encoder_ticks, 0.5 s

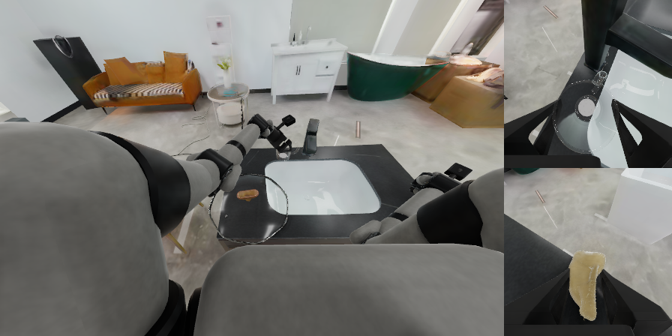R joints -2 -6 56 -106 -6 55 0, 422 -583 23, 40 -63 -66, -84 -54 0, 47. L joints -40 -5 -26 -54 -10 31 -50, 673 -69 79, 28 -62 -73, -91 -40 0, 80. Torso joints 589. Base. Camera 63 62 554, 70 4 -72, 1 -100 -5
2028,1980,2689,843,1982,2675,2047,47,1590,1992,1755,1434,1932,2399,1477,80,589,0,0,2048

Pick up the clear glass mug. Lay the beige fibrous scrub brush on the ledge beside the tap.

2028,1994,2616,749,1964,2791,2013,3,1603,2079,1750,1247,2061,2496,1467,39,589,0,0,2047
